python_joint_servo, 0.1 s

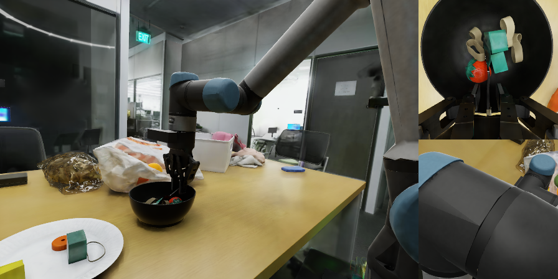R joints -183 -75 118 -133 -90 -90, 501 109 74, 0 0 -100, 100 -5 0, 24. Camera 95 492 276, 62 -77 -12, -77 -63 7
arm.servo_j([-3.193, -1.308, 2.066, -2.330, -1.570, -1.570])
arm.gripper.move(0.024)

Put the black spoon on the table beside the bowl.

arm.servo_j([-3.193, -1.302, 2.070, -2.340, -1.569, -1.568])
